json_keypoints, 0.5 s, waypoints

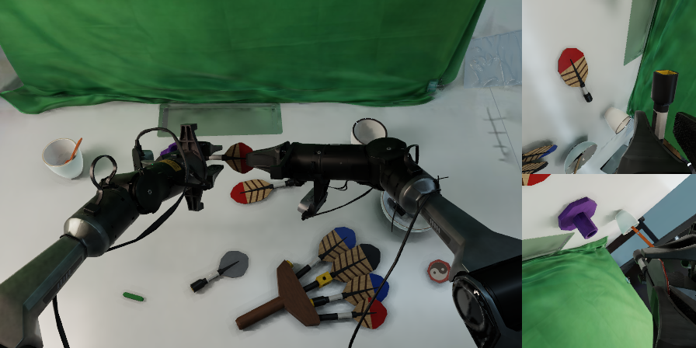R 413 11 201, 27 90 -35, -69 43 59, 2. L 428 83 182, 65 -44 -61, 70 5 71, 28. Camera 12 15 824, 51 -2 -86, -1 -100 2
{"right": {"points": [380.6, -96.8, 243.1, 420.3, 6.3, 195.0, 405.1, 15.8, 208.0]}, "left": {"points": [350.0, 136.7, 255.2, 445.1, 84.4, 198.7, 411.3, 82.2, 164.3]}}

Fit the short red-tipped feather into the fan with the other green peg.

{"right": {"points": [380.7, -96.9, 243.0, 419.6, 6.8, 195.6, 405.8, 15.4, 207.3]}, "left": {"points": [318.1, 156.5, 277.7, 411.8, 104.2, 218.9, 377.1, 102.6, 185.0]}}
